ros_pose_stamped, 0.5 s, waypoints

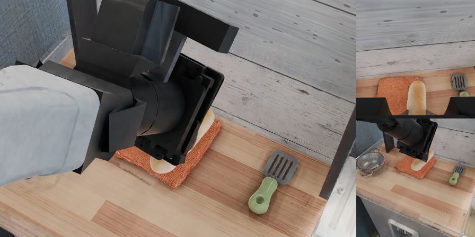R 351 12 58, 70 -8 -71, -11 -99 1, 25. Camera 26 -172 600, 52 29 -81, 49 -87 0
pose: {position: {x: 0.3508, y: 0.0117, z: 0.0575}, orientation: {x: 0.923, y: -0.047, z: 0.380, w: 0.024}}
gripper: {position: 0.0254}

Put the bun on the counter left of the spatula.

pose: {position: {x: 0.3591, y: -0.0343, z: 0.0463}, orientation: {x: 0.926, y: -0.020, z: 0.378, w: 0.012}}
gripper: {position: 0.0204}
